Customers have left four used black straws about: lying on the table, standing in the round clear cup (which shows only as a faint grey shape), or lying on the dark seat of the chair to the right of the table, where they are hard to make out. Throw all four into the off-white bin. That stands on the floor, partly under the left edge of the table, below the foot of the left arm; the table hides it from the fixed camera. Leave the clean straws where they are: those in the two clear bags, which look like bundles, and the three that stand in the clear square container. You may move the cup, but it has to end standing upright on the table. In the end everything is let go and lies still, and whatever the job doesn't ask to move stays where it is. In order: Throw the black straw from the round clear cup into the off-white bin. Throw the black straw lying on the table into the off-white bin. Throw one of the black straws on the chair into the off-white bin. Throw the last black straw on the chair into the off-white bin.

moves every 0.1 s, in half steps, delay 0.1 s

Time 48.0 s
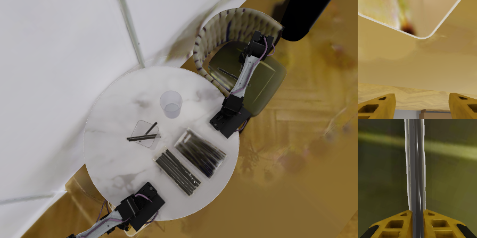C575 R614834442515592535592500460009 L434858186545587480543499590052

R506474515
R502492504
R498504496
R496508495
R498506496
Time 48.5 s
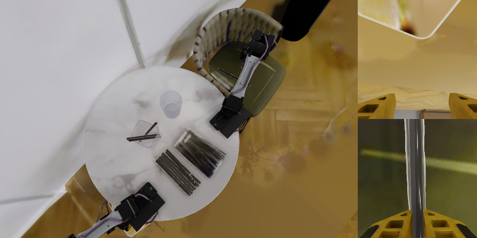C575 R615830445517591538592500460009 L434858186545587480543499590052

R500506497
R501506496
R500506497
R500506497
R500506497
R500506497
R500504497
R472476474495484504495 L480456507510510497500
R446448452491468506495 L460412513520520493500
R423416436490454507495 L443374520529528491500
R421386452498444506507 L429362525533534492500
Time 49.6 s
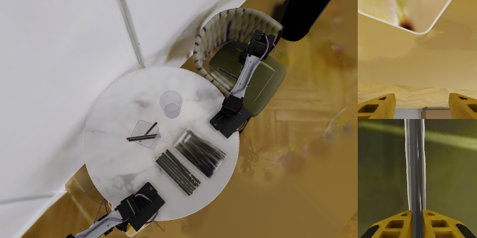C575 R612830438514593533593499462008 L434853186546587481545496589052

R417376464505440506500 L443364537537536490500
R411384456505436506500 L465364551541536485500
R404398441501436508500 L480362560540536483500
R400404433501436508500 L481360563540538483500
R400404431503436510500 L480360565539538484500
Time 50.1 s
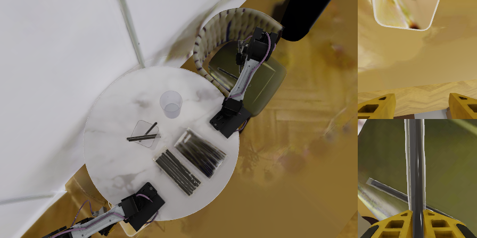C575 R596807424499594533600502496008 L417823188542589483565483574052

R398402429503436510500 L480358565540538487500
R399404428503434510500 L488358570538538489500
R397406424503434510500 L491358576537540490500
R397412417502436511500 L499360586536540492500
R395414410499436512500 L507362592536540492500
